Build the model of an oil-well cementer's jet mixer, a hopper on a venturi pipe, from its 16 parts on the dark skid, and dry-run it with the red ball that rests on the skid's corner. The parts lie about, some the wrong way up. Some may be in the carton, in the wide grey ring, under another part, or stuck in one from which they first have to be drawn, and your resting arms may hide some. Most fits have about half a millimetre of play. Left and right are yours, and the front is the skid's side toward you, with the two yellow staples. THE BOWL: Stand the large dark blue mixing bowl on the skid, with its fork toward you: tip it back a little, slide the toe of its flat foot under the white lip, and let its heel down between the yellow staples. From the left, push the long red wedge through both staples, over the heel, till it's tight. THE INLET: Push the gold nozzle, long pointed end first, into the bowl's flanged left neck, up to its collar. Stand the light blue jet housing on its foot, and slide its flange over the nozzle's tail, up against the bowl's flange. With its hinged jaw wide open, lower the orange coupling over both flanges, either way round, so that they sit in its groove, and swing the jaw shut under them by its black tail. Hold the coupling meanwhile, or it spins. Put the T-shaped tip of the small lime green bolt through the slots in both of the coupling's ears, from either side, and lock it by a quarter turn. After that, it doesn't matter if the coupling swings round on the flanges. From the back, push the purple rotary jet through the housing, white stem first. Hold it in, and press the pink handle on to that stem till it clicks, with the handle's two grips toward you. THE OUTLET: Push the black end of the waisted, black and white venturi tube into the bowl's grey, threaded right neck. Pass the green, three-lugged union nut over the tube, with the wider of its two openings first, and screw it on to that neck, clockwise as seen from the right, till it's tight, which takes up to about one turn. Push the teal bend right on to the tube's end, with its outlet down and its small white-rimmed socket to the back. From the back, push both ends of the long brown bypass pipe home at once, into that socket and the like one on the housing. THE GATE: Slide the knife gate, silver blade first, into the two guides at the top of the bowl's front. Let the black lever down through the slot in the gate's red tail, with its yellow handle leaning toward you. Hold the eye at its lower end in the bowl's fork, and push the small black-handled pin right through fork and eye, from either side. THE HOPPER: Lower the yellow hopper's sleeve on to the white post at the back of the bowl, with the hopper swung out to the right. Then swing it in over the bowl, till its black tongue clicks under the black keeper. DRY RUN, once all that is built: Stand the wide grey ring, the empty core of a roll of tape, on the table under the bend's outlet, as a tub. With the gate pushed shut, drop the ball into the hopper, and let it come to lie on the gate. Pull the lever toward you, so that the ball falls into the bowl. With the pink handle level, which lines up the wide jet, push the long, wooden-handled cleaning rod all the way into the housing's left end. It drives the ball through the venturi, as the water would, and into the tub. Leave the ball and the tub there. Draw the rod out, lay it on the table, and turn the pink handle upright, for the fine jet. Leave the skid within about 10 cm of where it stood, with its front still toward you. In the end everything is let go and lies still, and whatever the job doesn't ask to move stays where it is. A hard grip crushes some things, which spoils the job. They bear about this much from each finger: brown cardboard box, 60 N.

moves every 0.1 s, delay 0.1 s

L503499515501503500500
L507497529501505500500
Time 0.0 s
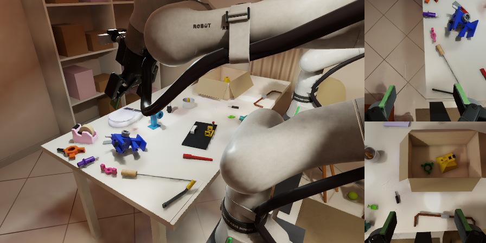C529 R604557620459587528556499583086e722517525 L460562396461589524556502583085e593516329

L510496544502508499500
L508496543502507499500
L507495546503506499500
L506493548503506498500
L507491553503507498500
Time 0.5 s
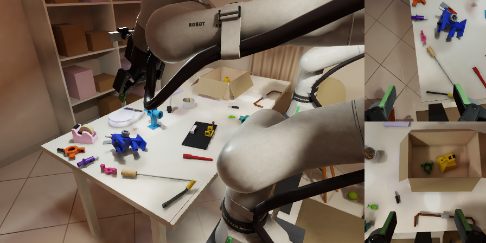C529 R604557620459587528556499583086e722517525 L463562405463589528563502578085e590515326

L505492546503505498500
L505492548503505498500
L506492550503506497500
L507491555504507497500
L506492548503505497500
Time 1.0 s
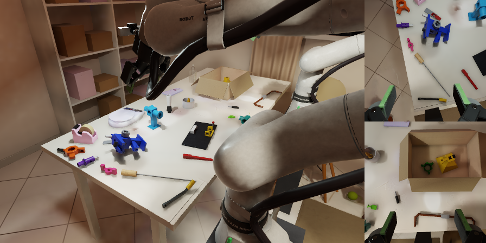C529 R604557620459587528556499583086e722517525 L467560421467588533570500571085e583509326

L506492549503505498500
L506492551503505498500
L508491555503506498500
L507492548503505497500
L507493549503506497500
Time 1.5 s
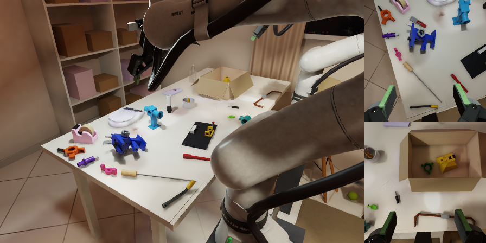C529 R604557620459587528556499583086e722517525 L470559437471588538576498564085e575503329

L507492551503506497500
L508492554504507497500
L507492548503506498500
L506493545503505498500
L505493540502505498500
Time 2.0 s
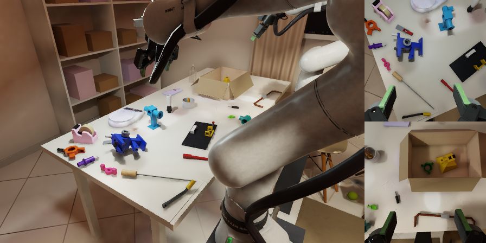C529 R604557620459587528556499583086e722517525 L473558451475587542581495558085e566498333

L505493537503505498500
L504493533503504498500
L503494529502504498500
L503494525502503499500
L502494523502503499500
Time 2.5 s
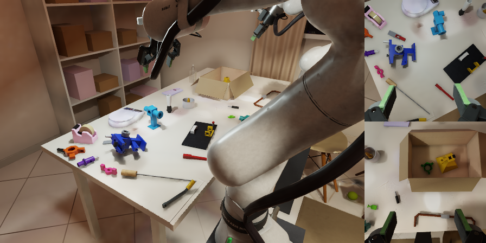C529 R604557620459587528556499583086e722517525 L475557460478587544584494555085e562495337

L503494522502503499500
L503495521502503499500
L503495520502503499500
L502495518502503499500
L502495515502502499500
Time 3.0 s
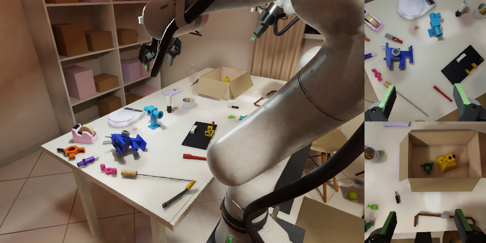C529 R604557620459587528556499583086e722517525 L475557464479587544585493553085e559494340

L501495513502502499500
L501495511502502499500
L501495511502502500500
L501495510502502500500
L501496509
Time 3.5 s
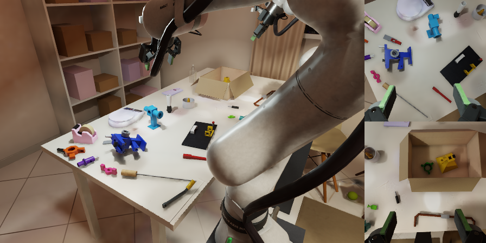C529 R604557620459587528556499583086e722517525 L476556466480587545585493552085e558493341

L501498506
L500499503
hold
hold
hold
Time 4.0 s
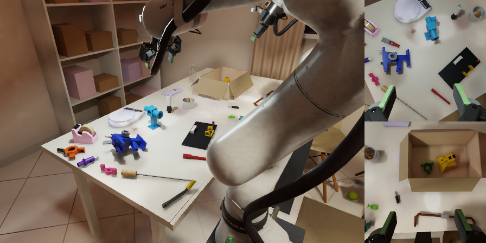C529 R604557620459587528556499583086e722517525 L476555468481587546586492551085e557493342

hold
L492512497502500495490
L483524495504500491490
L475535493505501488493
L471543492506501486500
L472546493506501486500
L474545494506502486500
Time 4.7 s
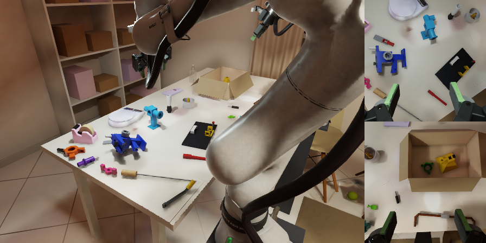C529 R604557620459587528556499583086e722517525 L469564466492585551584478549076e551491344

L475544495506502486500
L475543495506502486500
L474541496505502486500
L474539497505502486500
L474538498505503485500
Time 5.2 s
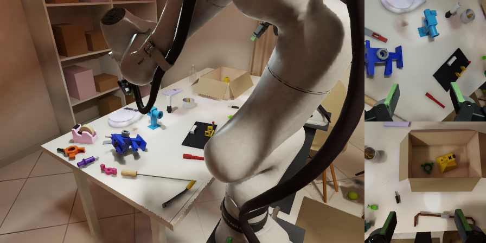C529 R604557620459587528556499583086e722517525 L459580463507581559579460546076e538490352

L474538498505503485500
L473538498505503484500
L472539498505503484500
L471539498505504484500
L469540498505504485500
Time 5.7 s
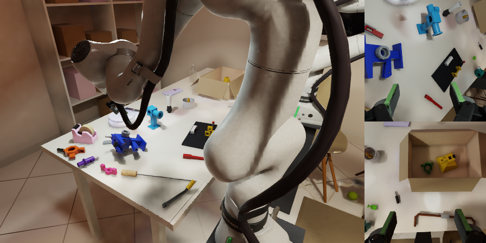C529 R604557620459587528556499583086e722517525 L450594461523573565571442540076e525491366

L468541497505504485500
L468541496504503484500
L469541495504503484500
L469541495505504484500
L469540494505504484500
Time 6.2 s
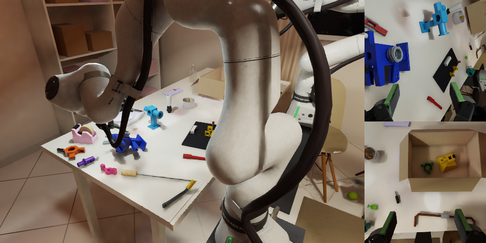C529 R604557620459587528556499583086e722517525 L439609460537563569560428534076e509500384

L469541494505504483500
L469540495505504483500
L471538496505504484500
L478527497504504487500
L482522498504503489500
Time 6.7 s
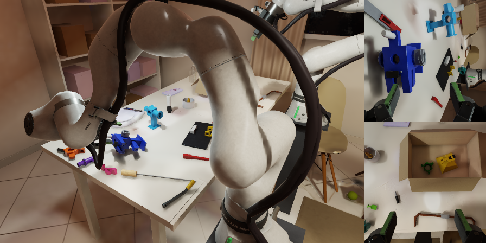C529 R604557620459587528556499583086e722517525 L429624457548551571547416528076e490516393

L485516498504503490500
L486512498503503490500
L487509496503502491500
L489507496502502491500
L491505496501501492500
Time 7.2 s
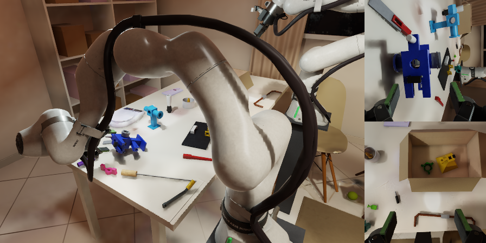C529 R604557620459587528556499583086e722517525 L424632457554543572541412523076e480529394

L493503497500501492500
L493501497500501492500
L494500497500501492500
L494500497500501492500
L495498497499500493500
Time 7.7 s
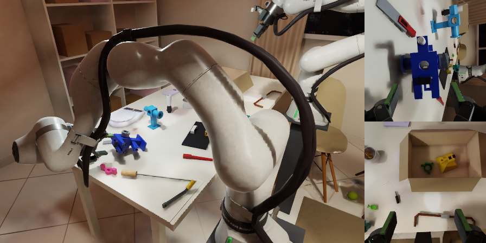C529 R604557620459587528556499583086e722517525 L421636457557540572538410520076e476535394

L497496497499500493500
L498494497499500494500
L499492497499500494500
L500492497499500495500
L500492497499499495500
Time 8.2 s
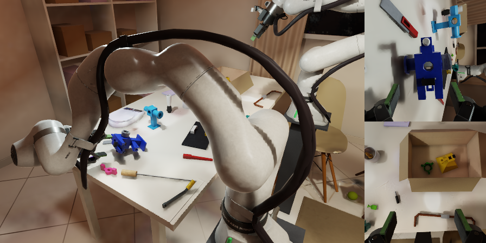C529 R604557620459587528556499583086e722517525 L420637457558538572536409520076e474538393

L500493496499500496500
L501496497499500497500
L501498498
L502500498
L502501499
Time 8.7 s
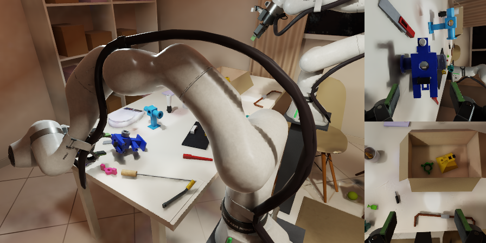C529 R604557620459587528556499583086e722517525 L420635456558536573532407520076e473538392

L502501499
L502501498
L501501498
L501501498
hold
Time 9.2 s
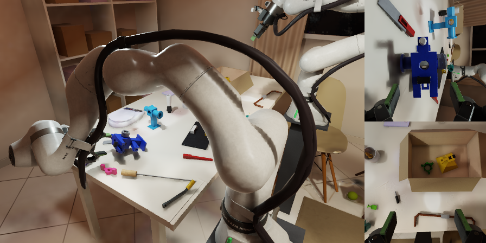C529 R604557620459587528556499583086e722517525 L420635456559536572532407520076e473538392

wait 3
L507504507499499500500
L515508514
L521512521
L524515525
L522514524498498501500
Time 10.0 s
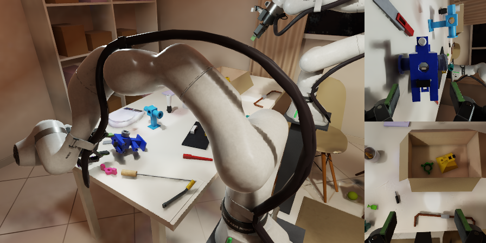C529 R604557620459587528556499583086e722517525 L423636458560536571531407520076e474539393

L518511520499497501500
L511506513499496501500
L505502507500496501500
L502499504500495501500
L500498503500495501500
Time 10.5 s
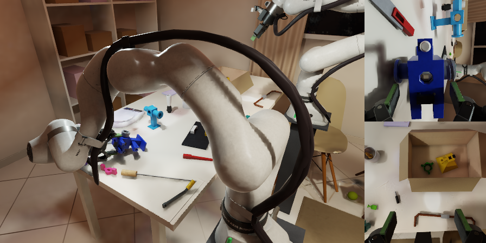C529 R604557620459587528556499583086e722517525 L429641464562537569532408521076e475539396

L501498503501495501460
L501498503501495501460
L502498503501496501460
L502498502500498501460
L502500501500499501460
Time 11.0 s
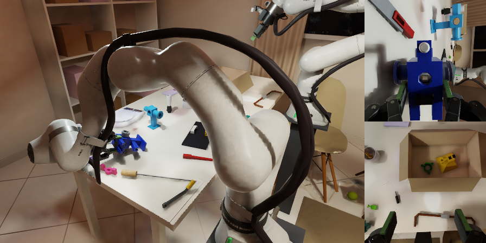C529 R604557620459587528556499583086e722517525 L428640465559537572531408522052e476537396

L502502501500500501460
L501502501501500501460
L500502501500501501460
hold
hold
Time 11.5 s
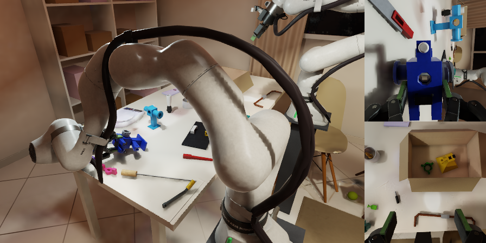C529 R604557620459587528556499583086e722517525 L429640465558537572531408523051e477536396

hold
L499502499
L499499499
L499495499
L499484499
L499472499
L499473499
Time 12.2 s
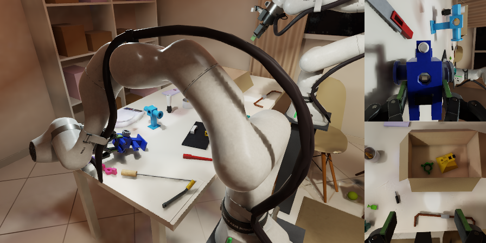C529 R604557620459587528556499583086e722517525 L429640465558538572532408523051e477535397

L501474498
L503477496
L504481495
L504483495501501497490
L504483496501501497490
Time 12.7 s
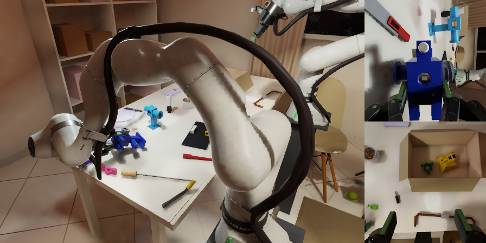C529 R604557620459587528556499583086e722517525 L428637466557539572534409523051e478534397

L503483496501501497490
L503485497501500497490
L502489498501500497490
L501494499
hold
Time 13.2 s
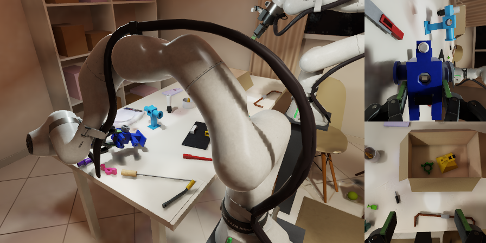C529 R604557620459587528556499583086e722517525 L429633465558539572533408522051e479531395

L500502501
L500502502
L499502502
L499503501
L498503501
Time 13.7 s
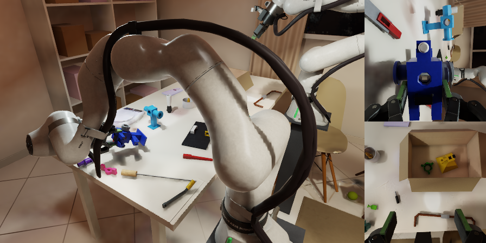C529 R604557620459587528556499583086e722517525 L429632465558537572532408522051e479531395

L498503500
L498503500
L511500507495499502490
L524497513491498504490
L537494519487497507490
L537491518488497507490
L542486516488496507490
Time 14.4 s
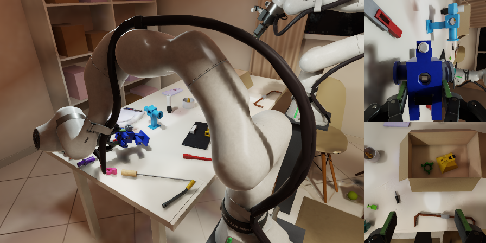C529 R604557620459587528556499583086e722517525 L434633469557544570534410529051e483527397

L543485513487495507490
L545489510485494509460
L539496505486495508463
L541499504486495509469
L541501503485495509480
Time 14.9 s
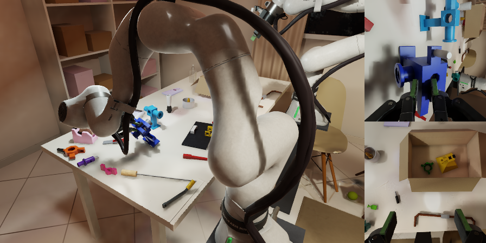C529 R604557620459587528556499583086e722517525 L447626478551555566537417541015e498513398

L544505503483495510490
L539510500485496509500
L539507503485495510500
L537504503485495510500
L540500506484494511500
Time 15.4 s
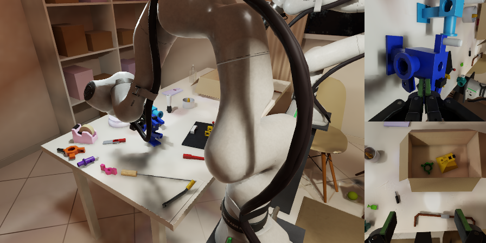C529 R604557620459587528556499583086e722517525 L461624484543569558541427555000e511504395

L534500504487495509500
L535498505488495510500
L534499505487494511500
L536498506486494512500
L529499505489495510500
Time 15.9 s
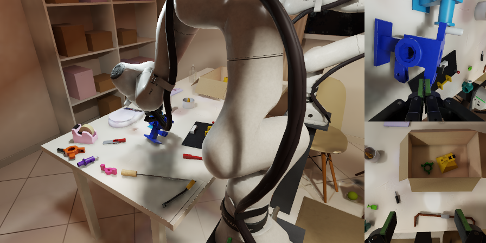C529 R604557620459587528556499583086e722517525 L476622490534580549543441568000e521499392

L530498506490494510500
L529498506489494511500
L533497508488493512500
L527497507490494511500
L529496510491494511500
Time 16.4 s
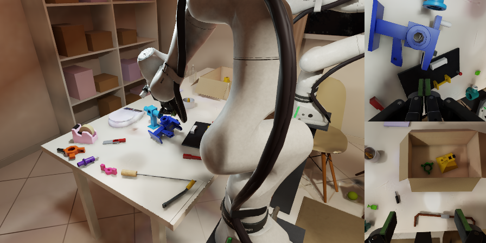C529 R604557620459587528556499583086e722517525 L490619495524590537543456579000e528496390

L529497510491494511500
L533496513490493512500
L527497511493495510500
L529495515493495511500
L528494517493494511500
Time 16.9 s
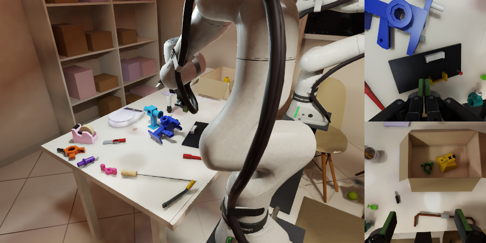C529 R604557620459587528556499583086e722517525 L503617499512596526542472586000e533495389

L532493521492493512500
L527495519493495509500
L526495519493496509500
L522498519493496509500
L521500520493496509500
